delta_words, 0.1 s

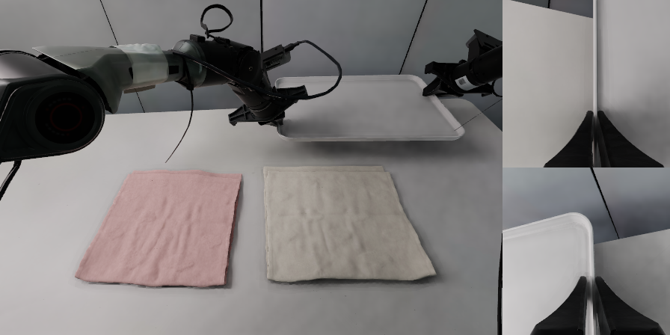R 422 362 592, -27 75 61, 93 37 -5, 8. L 41 359 497, 34 81 47, 93 -38 -3, 4. Camera 432, -3 72 70, 100 5 0

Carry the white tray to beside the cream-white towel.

R right 27 down 4 near 3 ccw 1 close 8 L right 28 down 9 near 2 tipaway 0 close 4
